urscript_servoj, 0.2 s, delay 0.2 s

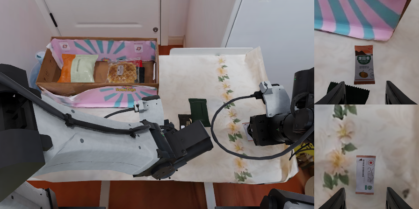R joints -12 59 26 -35 -8 -19, 216 -251 53, 40 6 -91, 15 -99 0, 43. L joints -65 97 41 -21 -46 -72, 228 28 38, 72 17 -67, 22 -97 -1, 43. Camera -25 5 570, 52 0 -86, 0 -100 0
servoj([-0.2087, 1.0250, 0.4544, -0.6026, -0.1456, -0.3290]) # right
rq_move(143) # right
servoj([-1.1350, 1.6898, 0.7105, -0.3711, -0.8108, -1.2609]) # left
rq_move(143) # left

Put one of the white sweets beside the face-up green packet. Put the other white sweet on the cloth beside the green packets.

rq_move(145) # right
servoj([-1.1224, 1.6876, 0.7108, -0.3686, -0.8286, -1.2461]) # left
rq_move(144) # left
